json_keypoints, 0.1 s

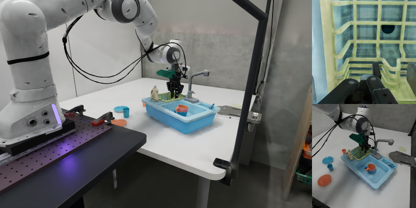R 724 -174 93, 0 0 -100, 38 92 0, 36. Camera -314 -653 454, 81 48 -34, 51 -86 0
{"arm": {"points": [723.6, -173.8, 212.5, 713.2, -199.6, 92.5, 734.7, -148.0, 92.6]}}

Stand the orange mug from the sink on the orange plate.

{"arm": {"points": [722.0, -172.5, 230.9, 711.3, -198.5, 110.9, 732.8, -146.6, 110.9]}}
